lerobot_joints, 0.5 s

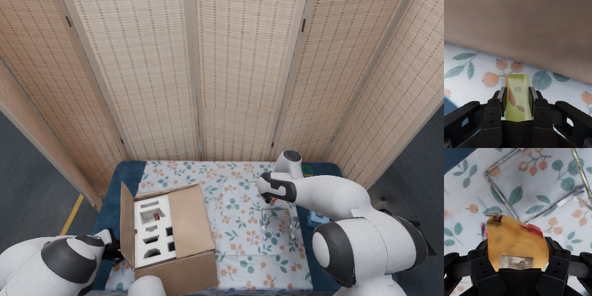R joints -4 8 10 -132 4 143 82, 531 -179 157, 5 7 -100, -84 55 0, 63. L joints 111 16 -57 -152 -26 147 89, 285 493 58, 26 -42 -87, -84 -54 1, 28. Camera -50 63 1132, 68 0 -74, 2 -100 1
{"right_j1.pos": -3.7, "right_j2.pos": 8.1, "right_j3.pos": 10.3, "right_j4.pos": -132.3, "right_j5.pos": 3.8, "right_j6.pos": 143.4, "right_j7.pos": 81.8, "right_grip.pos": 74, "left_j1.pos": 110.9, "left_j2.pos": 15.7, "left_j3.pos": -56.7, "left_j4.pos": -152.1, "left_j5.pos": -25.8, "left_j6.pos": 146.7, "left_j7.pos": 89.3, "left_grip.pos": 33}

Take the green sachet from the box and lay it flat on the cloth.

{"right_j1.pos": -3.7, "right_j2.pos": 8.1, "right_j3.pos": 10.3, "right_j4.pos": -132.3, "right_j5.pos": 3.8, "right_j6.pos": 143.4, "right_j7.pos": 81.8, "right_grip.pos": 59, "left_j1.pos": 112.9, "left_j2.pos": 10.2, "left_j3.pos": -59.3, "left_j4.pos": -150.7, "left_j5.pos": -27.2, "left_j6.pos": 140.1, "left_j7.pos": 92.3, "left_grip.pos": 21}
